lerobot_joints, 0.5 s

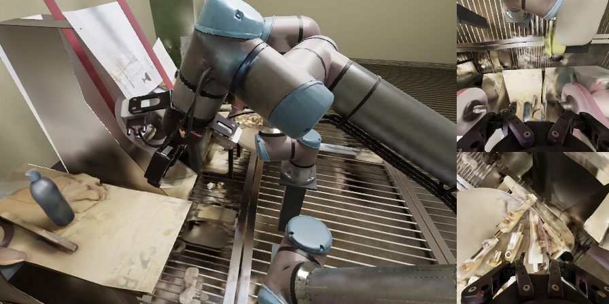R joints 17 -71 110 -129 -90 67, 289 -708 56, 0 0 -100, 66 -75 0, 49. L joints 73 -131 108 -93 -82 -12, 327 314 446, 47 1 -88, 2 100 2, 87. Camera 112 627 768, 20 -76 -62, -97 -24 -1
{"right_j1.pos": 17.1, "right_j2.pos": -71.1, "right_j3.pos": 110.1, "right_j4.pos": -129.0, "right_j5.pos": -89.5, "right_j6.pos": 66.7, "right_grip.pos": 55, "left_j1.pos": 73.3, "left_j2.pos": -131.2, "left_j3.pos": 108.4, "left_j4.pos": -93.5, "left_j5.pos": -81.6, "left_j6.pos": -12.3, "left_grip.pos": 100}

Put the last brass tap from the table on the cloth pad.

{"right_j1.pos": 9.0, "right_j2.pos": -87.8, "right_j3.pos": 107.7, "right_j4.pos": -109.8, "right_j5.pos": -89.5, "right_j6.pos": 58.6, "right_grip.pos": 97, "left_j1.pos": 73.3, "left_j2.pos": -131.2, "left_j3.pos": 108.4, "left_j4.pos": -93.5, "left_j5.pos": -81.6, "left_j6.pos": -12.3, "left_grip.pos": 100}
